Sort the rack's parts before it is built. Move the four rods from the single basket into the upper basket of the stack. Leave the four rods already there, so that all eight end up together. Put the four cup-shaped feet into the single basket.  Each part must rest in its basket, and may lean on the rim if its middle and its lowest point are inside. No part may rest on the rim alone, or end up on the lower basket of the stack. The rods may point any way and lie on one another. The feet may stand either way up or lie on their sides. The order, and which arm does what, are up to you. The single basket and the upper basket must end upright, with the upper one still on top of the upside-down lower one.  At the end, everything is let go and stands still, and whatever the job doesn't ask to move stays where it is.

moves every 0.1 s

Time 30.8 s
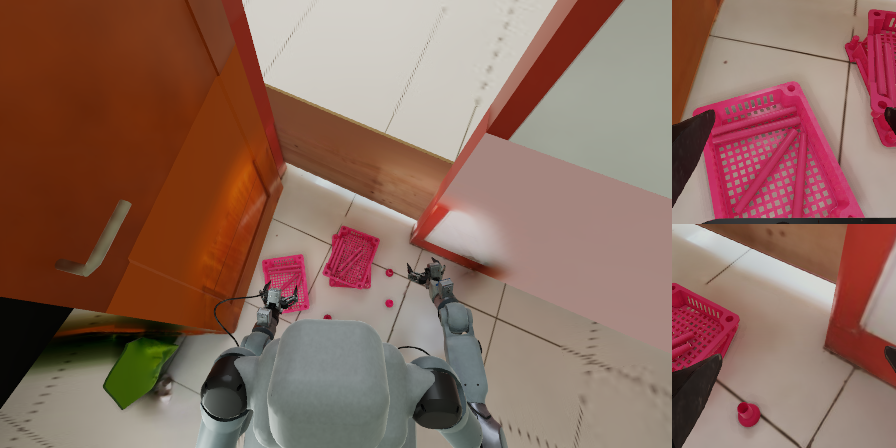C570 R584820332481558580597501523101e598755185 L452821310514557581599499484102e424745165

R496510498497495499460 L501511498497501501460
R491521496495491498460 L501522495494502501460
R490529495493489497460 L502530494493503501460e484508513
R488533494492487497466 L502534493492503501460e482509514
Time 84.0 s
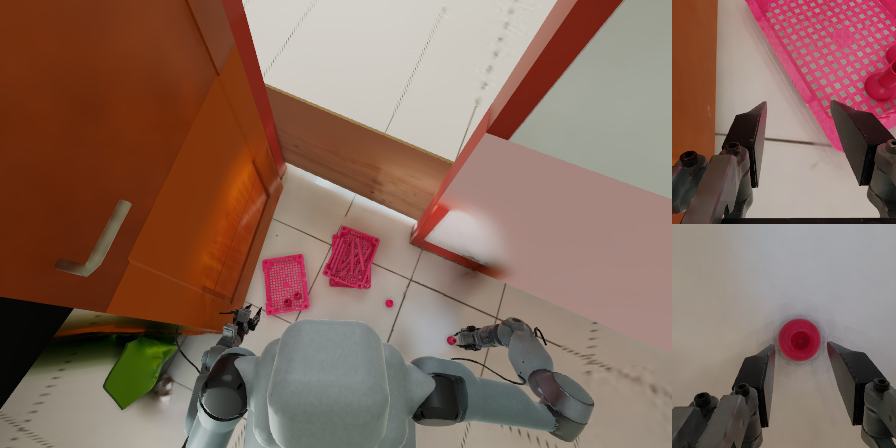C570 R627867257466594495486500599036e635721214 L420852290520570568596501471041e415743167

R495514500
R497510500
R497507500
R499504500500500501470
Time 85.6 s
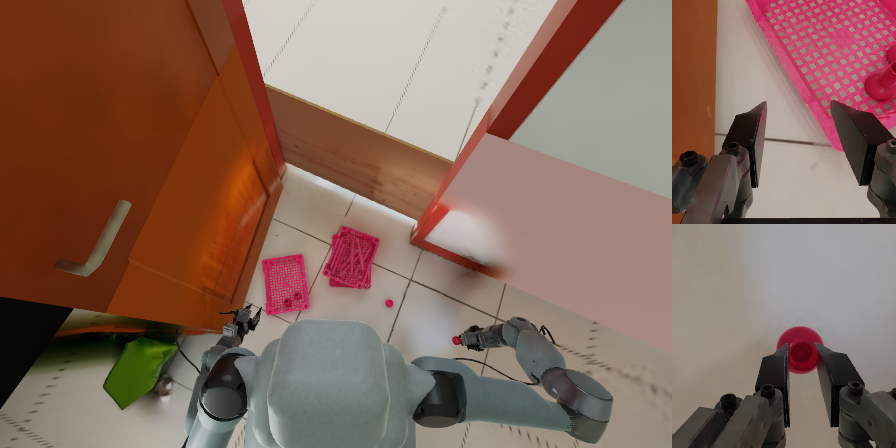C570 R626857256466594495486500599018e639708216 L420852290520570568596501471041e415743167

R497500501
R497500501
R497500501
R497500501
R497500501
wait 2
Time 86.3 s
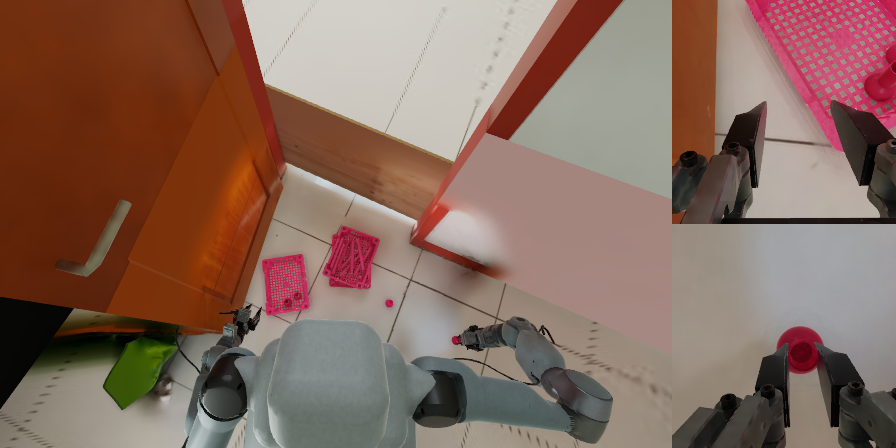C570 R626857257465594495486500599018e639708216 L420852290520570568596501471041e415743167

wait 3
R490500503
R479499507500501501490
R468498510500502502490
R465499512
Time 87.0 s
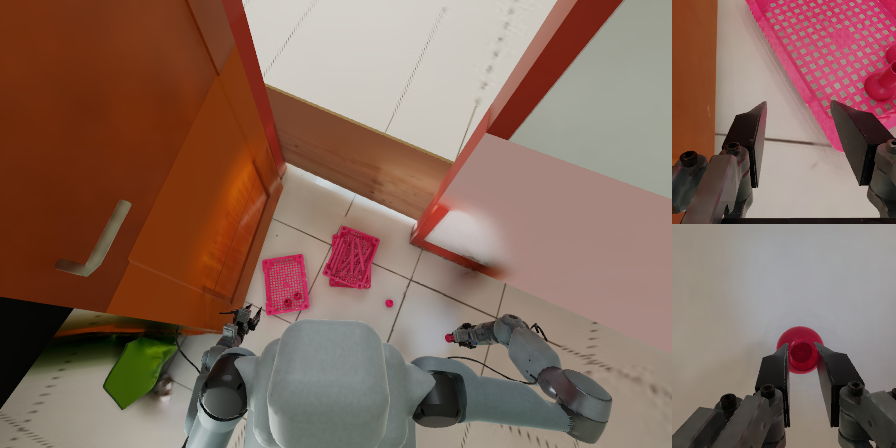C570 R619857259465593495488500599018e638709216 L420852290520570568596501471041e415743167

R465499511500501502490
R464498512
R465498512500501501490
R465498512
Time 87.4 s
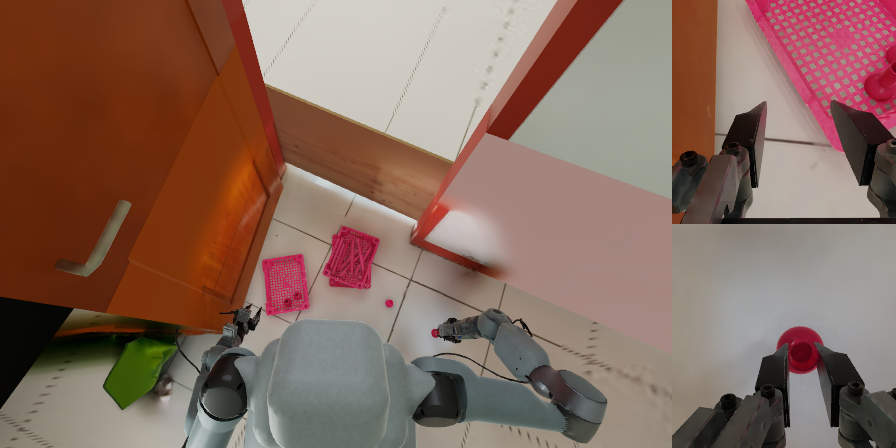C570 R604857264463593496490501600018e637713215 L420852290520570568596501471041e415743167

R465498511501501502490
R465498512
R466498511500501502490
R466498512
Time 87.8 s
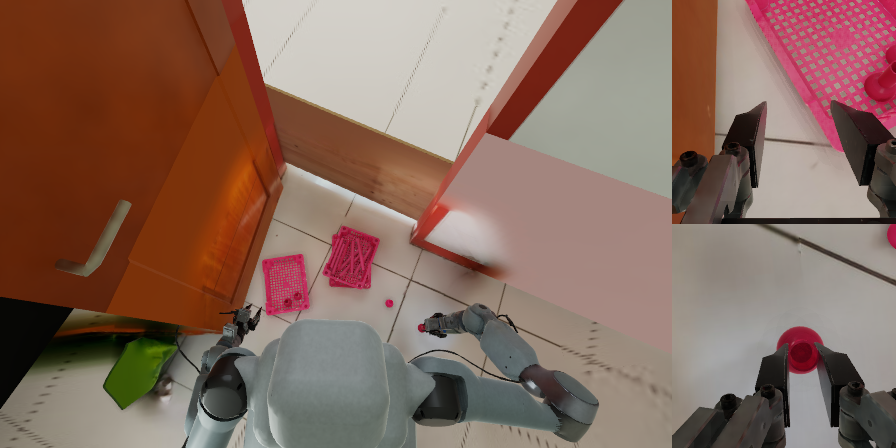C570 R590856269461592497492500600018e636718215 L420852290520570568596501471041e415743167

R466499511500501502490
R465499510
R466499509
R465499510500501501490
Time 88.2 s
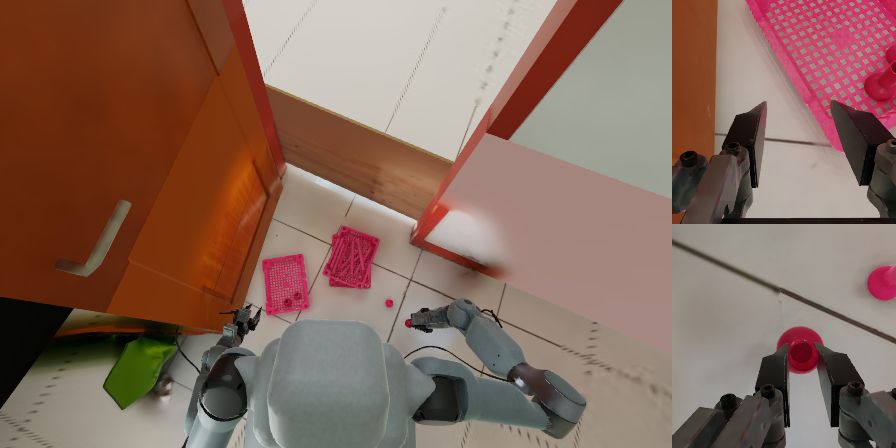C570 R577856274460592497494500600018e633726214 L420852290520570568596501471041e415743167

R466499510
R466499510500501502490
R465498511
R467499510500501501490
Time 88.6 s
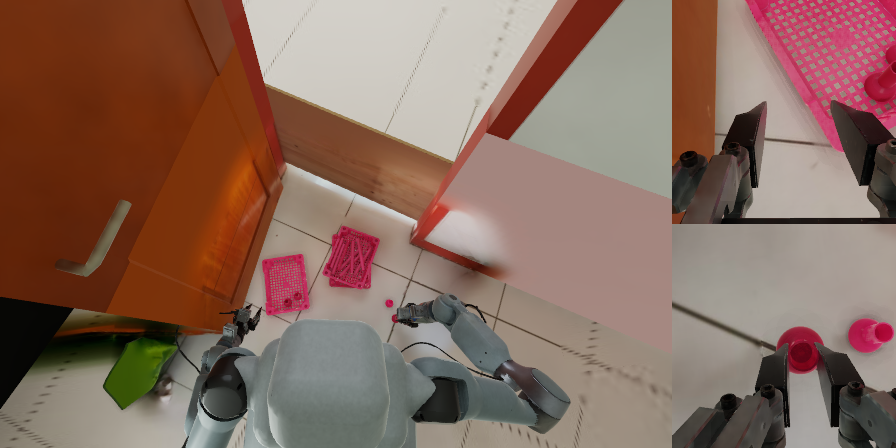C570 R563856279458591498496500600018e629734215 L420852290520570568596501471041e415743167

R466499510501501502490
R465499510
R467499509500500501490
R466498511500501501490
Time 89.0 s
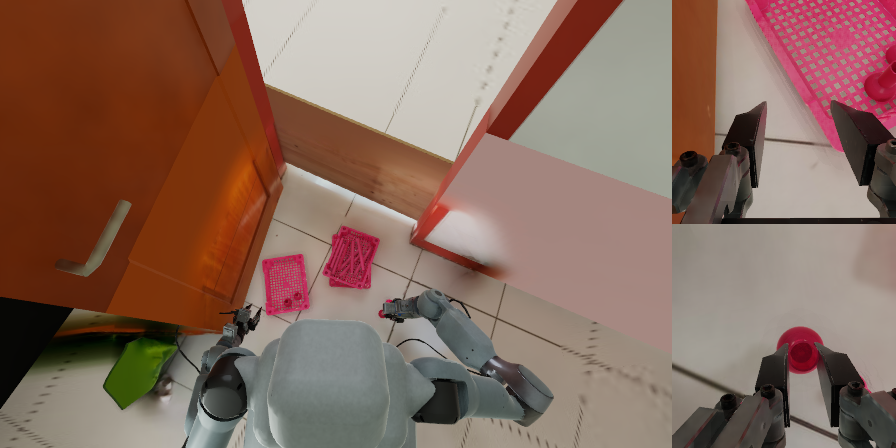C570 R550855283457590499498500600018e624743217 L420852290520570568596501471041e415743167

R466499511500501501490
R466499510500501502490
R468499509e482522505
R467500510500501501490
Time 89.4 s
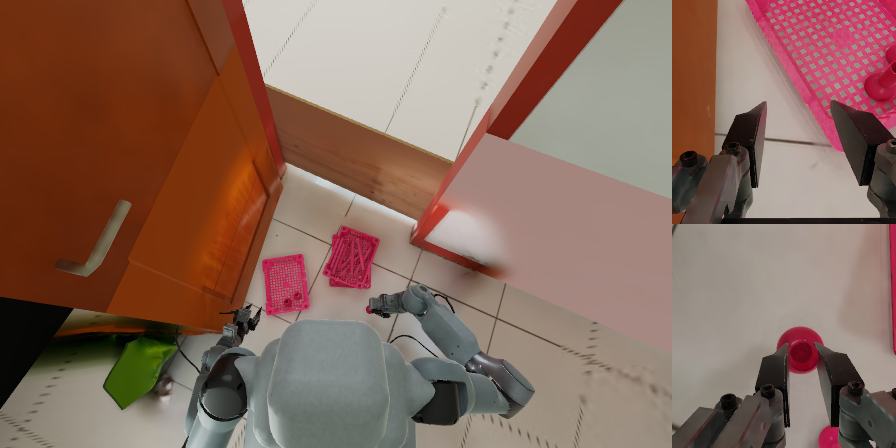C570 R536855288455589500500500600018e617752220 L420852290520570568596501471041e415743167

R467499511
R469500511500501501490
R468501510
R469501509500501501490
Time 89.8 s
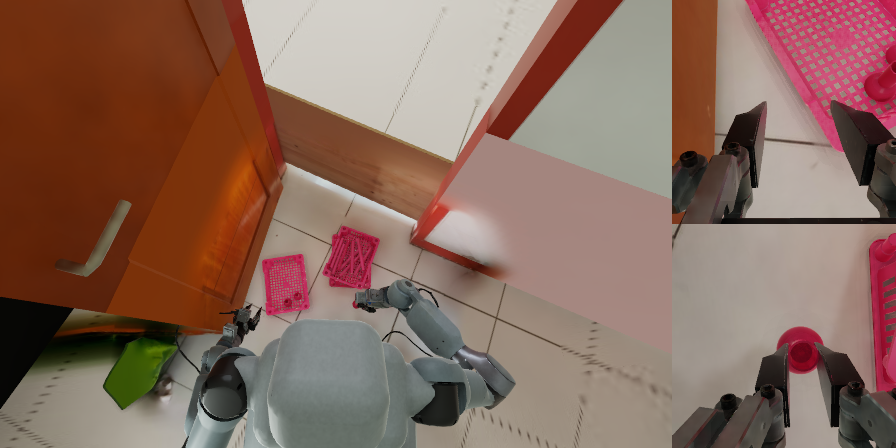C570 R522854293454589501502500600018e609759225 L420852290520570568596501471041e415743167

R469501509
R469502510500501501490
R468501510
R470501510500501500490
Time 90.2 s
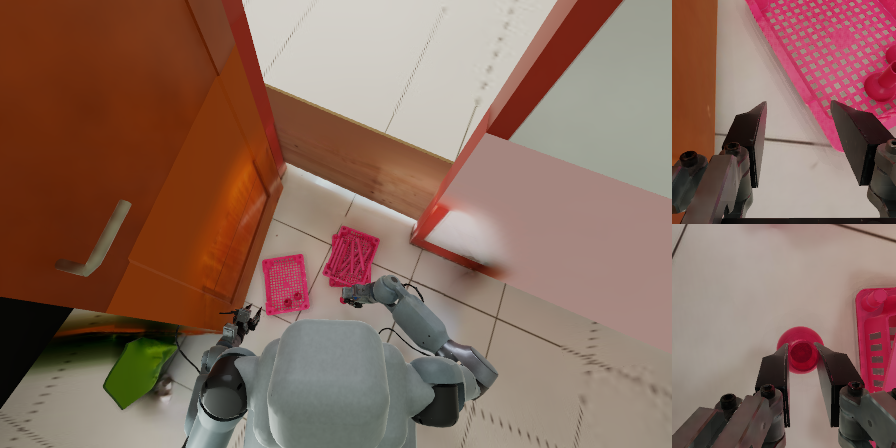C570 R509854297452588502503500600018e601766229 L420852290520570568596501471041e415743167

R468501510500502501490e473516507
R469501509e472516505
R470502509
R469501511500502500490
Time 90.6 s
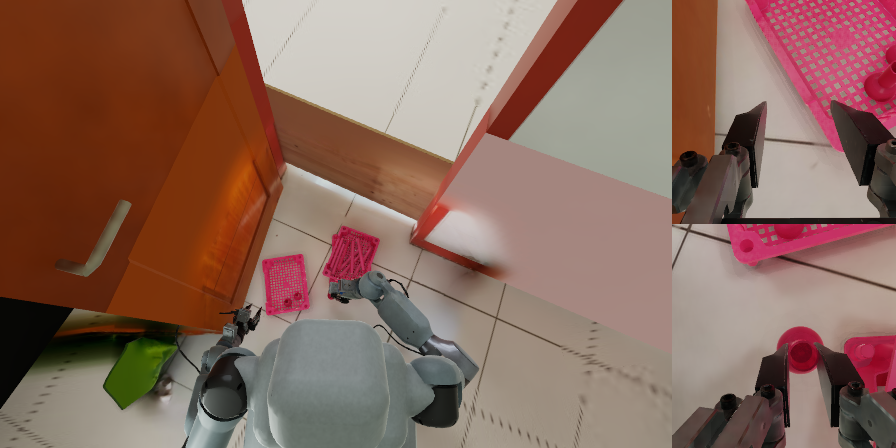C570 R496854302451587503505499600018e590772233 L420852290520570568596501471041e415743167

R469501510
R469502509500501501490
R469502511e470510507
R470502509499501501490e469509507
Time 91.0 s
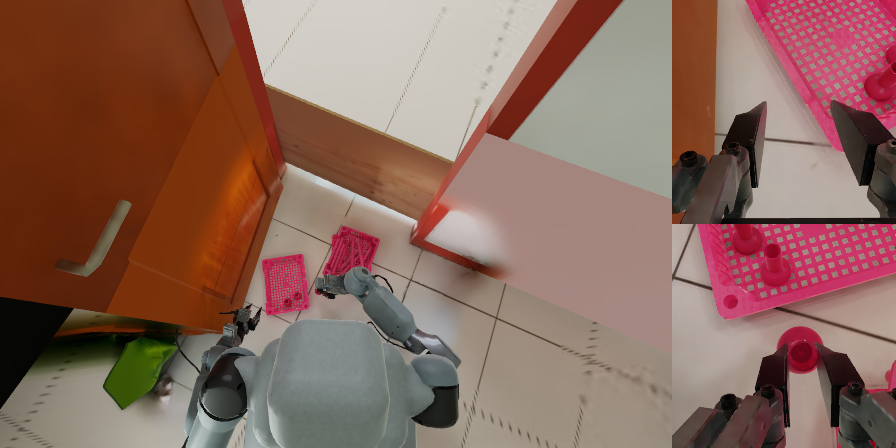C570 R484853306450587504507499600018e581775237 L420852290520570568596501471041e415743167

R470501510
R472503512500502500490
R469503511
R468504508500501501490
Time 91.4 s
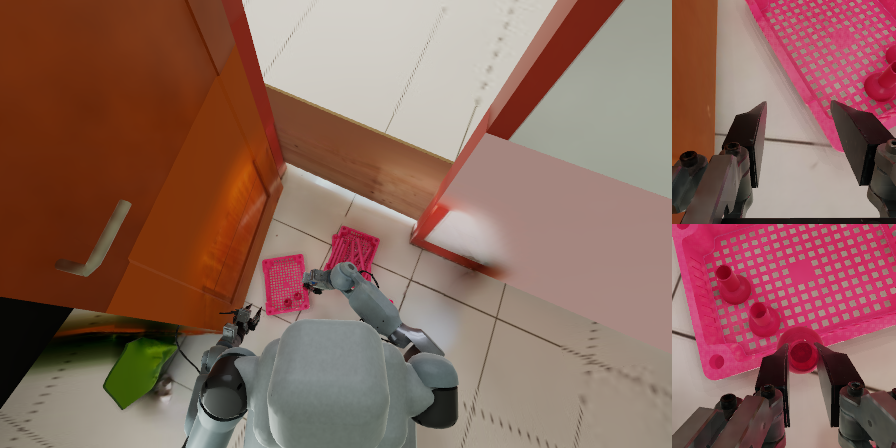C570 R469853311448585505509500600018e568778242 L420852290520570568596501471041e415743167

R471510510
R474516508500501500490
R483524505
R490529502499501500490
